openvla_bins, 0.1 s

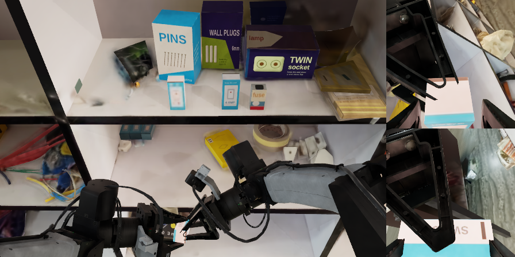R -13 211 687, -86 50 13, 11 -7 99, 62. L -30 216 681, 91 11 39, -15 99 8, 52. Camera 728, -3 -70 -71

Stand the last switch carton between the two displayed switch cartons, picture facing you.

128 128 128 128 128 128 52 129 129 128 127 128 128 135
